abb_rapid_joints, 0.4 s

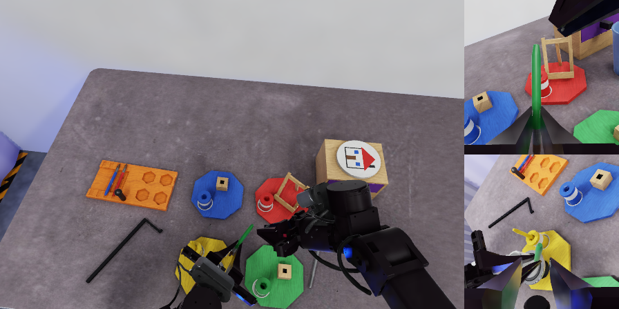R joints 23 92 76 -36 -43 7, 329 -45 199, 14 80 -58, 56 -55 -62, 27. L joints -56 89 37 31 -30 0, 307 10 136, 87 -38 -31, -45 -87 -18, 7. Camera 152 -4 782, 51 7 -86, 12 -99 -1
T_ROB_R: MoveAbsJ [22.6,92.4,76.0,-36.0,-42.9,6.7], vmax, fine, tool0;
T_ROB_R: g_MoveTo 26.5;
T_ROB_L: MoveAbsJ [-55.7,89.4,37.5,30.6,-29.8,0.2], vmax, fine, tool0;
T_ROB_L: g_MoveTo 7.3;

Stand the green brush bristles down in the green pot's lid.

T_ROB_R: g_MoveTo 25.5;
T_ROB_L: MoveAbsJ [-55.7,89.2,37.3,31.5,-29.7,0.4], vmax, fine, tool0;
T_ROB_L: g_MoveTo 0.0;
